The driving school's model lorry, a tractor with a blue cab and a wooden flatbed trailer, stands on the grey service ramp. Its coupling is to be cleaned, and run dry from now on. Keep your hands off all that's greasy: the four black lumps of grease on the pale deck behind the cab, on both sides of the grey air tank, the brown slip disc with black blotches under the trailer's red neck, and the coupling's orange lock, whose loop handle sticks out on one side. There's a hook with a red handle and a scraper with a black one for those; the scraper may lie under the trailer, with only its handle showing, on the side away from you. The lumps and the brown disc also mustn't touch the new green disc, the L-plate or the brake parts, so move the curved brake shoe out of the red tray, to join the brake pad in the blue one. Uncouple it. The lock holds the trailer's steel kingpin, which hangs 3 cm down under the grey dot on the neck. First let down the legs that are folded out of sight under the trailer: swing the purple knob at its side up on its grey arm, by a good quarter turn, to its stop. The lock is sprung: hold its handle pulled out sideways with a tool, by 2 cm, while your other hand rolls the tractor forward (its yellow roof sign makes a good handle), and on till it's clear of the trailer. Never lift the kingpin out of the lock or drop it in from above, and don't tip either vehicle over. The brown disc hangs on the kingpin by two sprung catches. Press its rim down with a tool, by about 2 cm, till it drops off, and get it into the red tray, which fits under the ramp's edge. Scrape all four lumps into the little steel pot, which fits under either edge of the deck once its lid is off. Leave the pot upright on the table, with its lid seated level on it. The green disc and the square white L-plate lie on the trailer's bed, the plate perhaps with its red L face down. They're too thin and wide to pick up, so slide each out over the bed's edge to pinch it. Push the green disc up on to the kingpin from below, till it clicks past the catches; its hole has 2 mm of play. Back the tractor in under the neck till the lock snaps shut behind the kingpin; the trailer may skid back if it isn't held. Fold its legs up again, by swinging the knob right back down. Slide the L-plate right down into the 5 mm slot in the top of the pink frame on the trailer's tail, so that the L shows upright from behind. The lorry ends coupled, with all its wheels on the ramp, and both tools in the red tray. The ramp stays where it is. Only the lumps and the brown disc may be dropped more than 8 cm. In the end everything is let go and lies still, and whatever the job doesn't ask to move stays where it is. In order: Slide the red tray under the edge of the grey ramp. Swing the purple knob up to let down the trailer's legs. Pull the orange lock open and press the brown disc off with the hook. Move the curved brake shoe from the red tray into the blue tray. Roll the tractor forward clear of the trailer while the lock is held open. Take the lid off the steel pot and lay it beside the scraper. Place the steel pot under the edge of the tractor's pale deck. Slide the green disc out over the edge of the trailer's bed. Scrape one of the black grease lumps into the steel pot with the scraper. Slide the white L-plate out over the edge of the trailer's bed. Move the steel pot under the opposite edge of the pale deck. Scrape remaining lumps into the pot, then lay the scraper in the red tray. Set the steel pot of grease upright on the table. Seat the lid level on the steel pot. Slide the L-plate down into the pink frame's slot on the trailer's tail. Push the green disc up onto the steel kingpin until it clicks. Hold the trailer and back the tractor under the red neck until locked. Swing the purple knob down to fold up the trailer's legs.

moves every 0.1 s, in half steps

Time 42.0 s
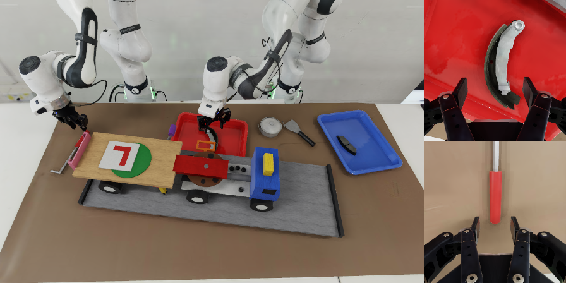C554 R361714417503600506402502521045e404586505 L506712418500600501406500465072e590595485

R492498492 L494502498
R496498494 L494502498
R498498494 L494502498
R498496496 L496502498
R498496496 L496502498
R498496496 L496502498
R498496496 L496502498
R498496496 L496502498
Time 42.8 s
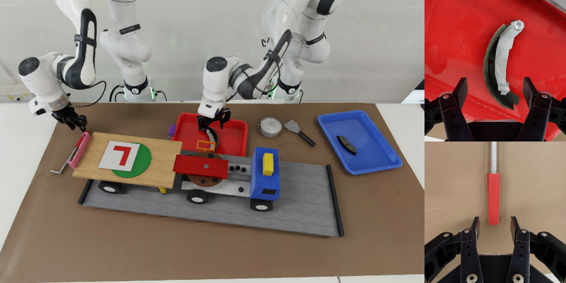C554 R361714416503600507402501521045e404586504 L506712418500600501407500464072e590595485

R498496496 L496502498
L496502498
hold
hold
hold
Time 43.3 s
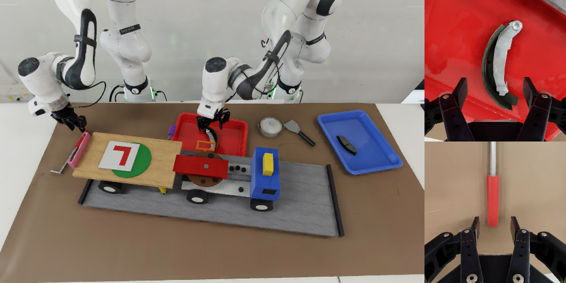C554 R360713415502600507402501521045e404586503 L505713417500600501407500464072e590595484

hold
hold
hold
hold
hold
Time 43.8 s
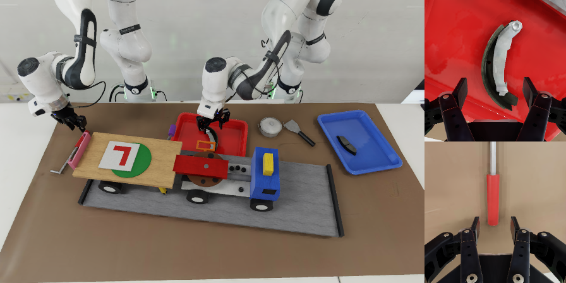C554 R360713416502600507402501521045e404586503 L505713417500600500407500464072e589596484

R502520502 L502520500
R504538502500502500500 L502538500
R502538500 L502538502
R502546500 L504544504
R504546500 L506544504
R504544500 L508540504
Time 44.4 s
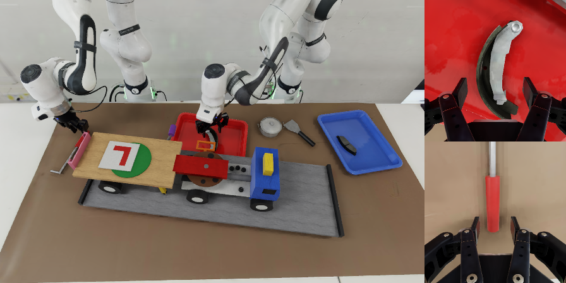C554 R360720416503600509403501522045e402586499 L504719417500600501407500464072e588597481

R504538502496502502500 L510536504
R504528502 L512526504
R504524502 L512522504
R504522500 L514520504
R504522500 L514520504
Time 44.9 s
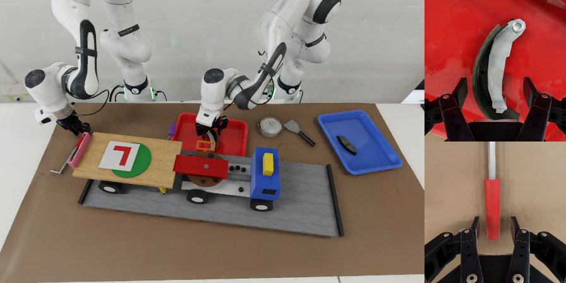C554 R361724416503600509403501523045e400587495 L504724417500600501407500464072e587599478

R504524502 L514522504
R504522502 L514520502
R504516502 L514516502
R504510500 L514510502
R504506500 L514506502
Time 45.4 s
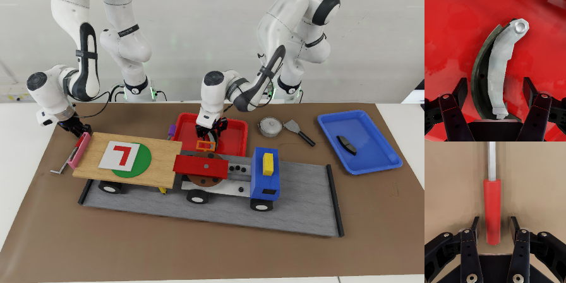C554 R361726416503600509403501523045e400587493 L504726417500600501407500464072e586600477

R504506500 L512504502
R504504500 L512504502
R504504500 L512502504
R504506500 L512502504
R504506500 L512502502
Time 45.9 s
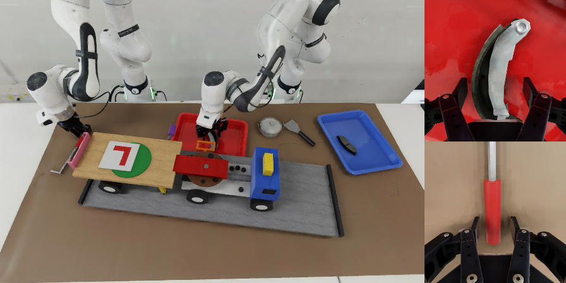C554 R361726416503600509403501523045e400587493 L504727417500600501407500464072e586600477

R504506500496502502460 L512500502498500498460
R504506500496502502460 L510500502498500498460
R504506502496500502460 L510500504498500498460
R504506502496500502471 L510500504498500500460
R504506502496500502480 L510500502500500500460
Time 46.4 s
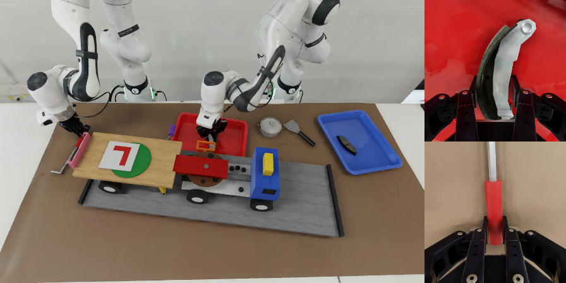C554 R361726416503600509403501524020e400587493 L504727417500600500406500465042e586600477

R504506502496500502480 L510500502500500500460
R504506502496500502480 L510500502500500500460
R504506502 L510500502
R504504502 L510500502
R504504502 L510500502
R504504502 L510500502
R504504502 L510500502
R504504502 L510500502
R504504502 L510500504
R504504504 L510500502
R504504504 L510500504
R504504504 L510500502
R504504504 L510500502
R504504504 L510500502
R504478504 L510472502
R504450504 L510446502
R506416504 L516414502
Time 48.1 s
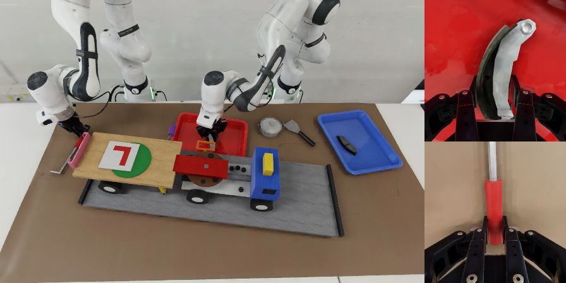C554 R361725416502600508403500524020e400587495 L505726417500600500407500464042e586599478

R510384504496500498490 L522382505
R522370505492500496490 L548386503506504500490
R534370505488500492490 L572402502510508500490
R548378505486500488490 L592428499512510502490
R548408503488500486490 L578454502512510502490
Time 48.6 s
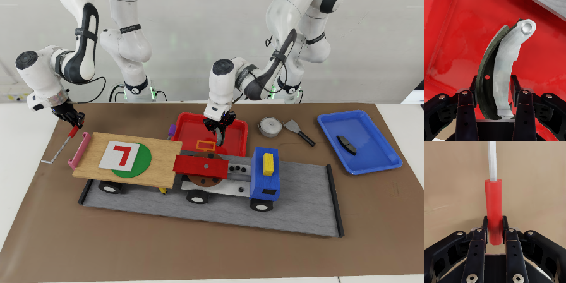C554 R363706416503600506403501525020e406586509 L514712415501600503406502465042e592594486

R558416502486498484490 L582468508512510502490
R564418500485498482490 L584474512512510502490
R574412500485498480490 L592472515512510504490
R564424502485496482490 L576470514510508504490
R570420502485496480490 L580468514508508504490
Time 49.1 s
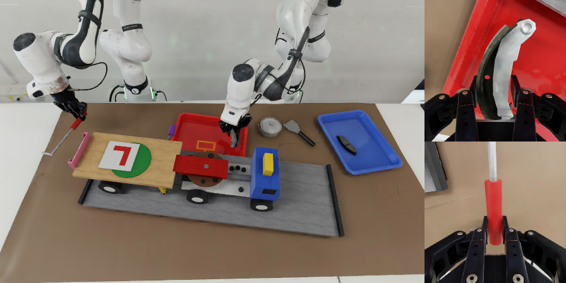C554 R371694416509600500404508526020e411588520 L529711413501600508405504469042e597592490

R576420502485496478490 L582468516508508504490
R586414503483496475490 L590470517510508504490
R572426502485496480490 L573472518508508504490
R578426504485496476490 L576472516508508504490
R584426504485496472490 L577474518508508506490
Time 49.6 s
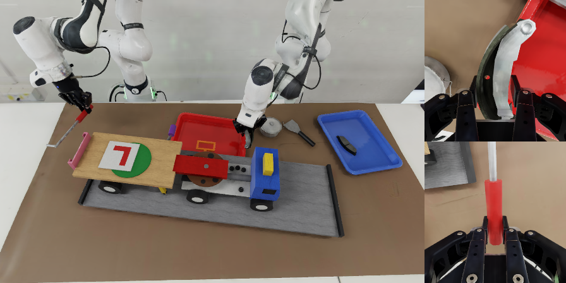C554 R381684417517598495405518525020e413590529 L544710413502599512404505472042e600590495

R594420505485496466490 L587474519508508506490
R580430502487494472490 L572474518506506506490
R584430502485494470490 L573474518506506506490
R592430503485494466490 L575474520506508506490
R602426505485492464490 L583474520506508506490
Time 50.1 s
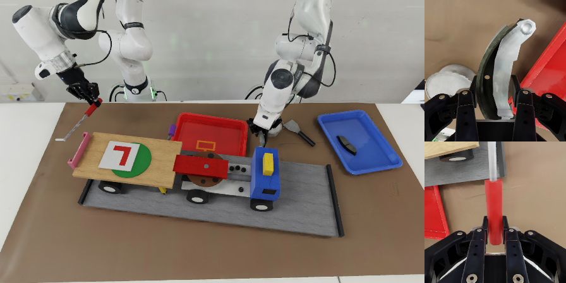C554 R394675417531595490408532523020e412593535 L559710413502599515404506474042e604589499

R586434507487492468490 L567474520504508506490
R588434507487492468490 L569474520504506506490
R596432507487492464490 L573476520504506506490
R606428509487490462490 L583476520504508506490
R590436509489492468490 L570476518504508506490
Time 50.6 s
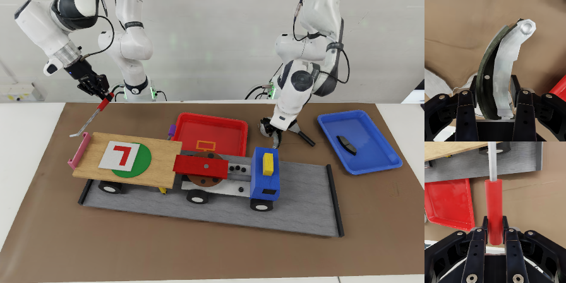C554 R406669417544589488413546520020e411594539 L573710413502599517403506475042e606588502

R592438509489490466490 L573476518502506506490
R598438511489490464490 L575476518502508504490
R610436511489490460490 L585478519502508504490
R592444513489490466490 L572478518502508504490
R594448515491490466490 L577478518500508502490
